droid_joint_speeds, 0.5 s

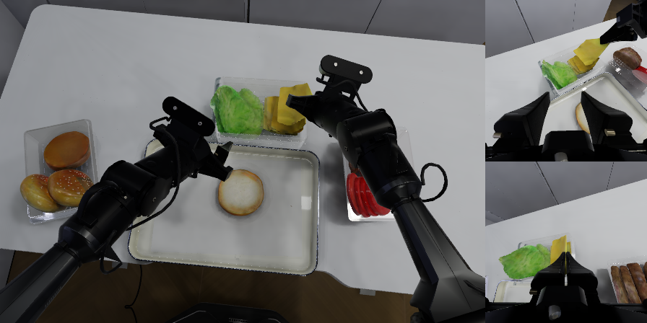R joints 24 114 -96 -2 36 31, 504 -94 135, 62 21 -76, -3 -96 -28, 1. L joints -26 92 -65 -9 21 7, 405 87 142, 64 -33 -69, -46 -89 0, 57. Camera 156 11 759, 33 3 -95, 11 -99 1

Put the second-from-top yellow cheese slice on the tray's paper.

[-0.18, -0.11, 0.00, 0.25, 0.07, -0.38, 1.00, -0.01, 0.01, -0.02, 0.02, 0.01, -0.03, 0.42]
